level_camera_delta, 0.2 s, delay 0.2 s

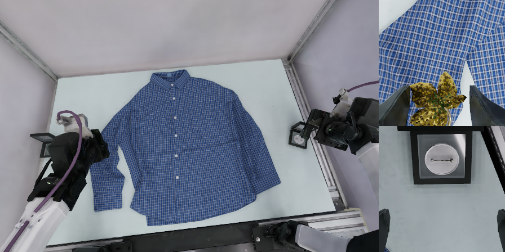R 449 637 212, 16 87 47, 95 0 -32, 83. L -321 634 177, -20 65 73, 97 0 26, 43. Camera 754, 0 93 37, 100 0 0

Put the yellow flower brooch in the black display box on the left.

R500500500500500500501 L439503486501488502483
